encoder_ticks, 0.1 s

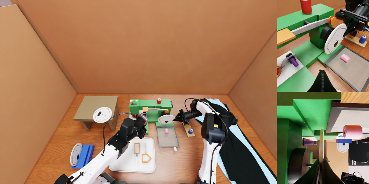R joints -9 135 105 -81 -56 65, 406 -181 108, -5 86 -52, -100 -6 0, 5. L joints -29 67 37 4 13 6, 308 40 216, 66 -62 -42, -68 -73 0, 0. Camera -41 52 863, 70 5 -71, 3 -100 -3
1942,3589,3244,1121,1405,2788,5,1724,2811,2463,2096,2197,2119,0

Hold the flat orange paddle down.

1940,3587,3239,1112,1397,2776,0,1724,2811,2463,2096,2197,2119,0
